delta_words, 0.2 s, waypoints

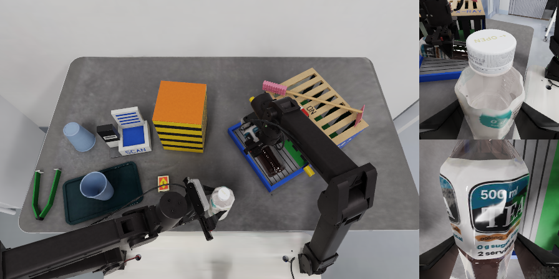R 179 779 336, 0 100 0, 86 0 51, 62. L 29 706 147, 81 47 34, 39 -2 -92, 54. Camera 893, 0 90 43, 100 0 0

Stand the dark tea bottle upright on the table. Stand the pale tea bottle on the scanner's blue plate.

R left 2 up 7 away 4 tipaway 2 tipleft 1 close 41 L right 4 up 16 away 2 tipaway 2 tipright 3 close 40
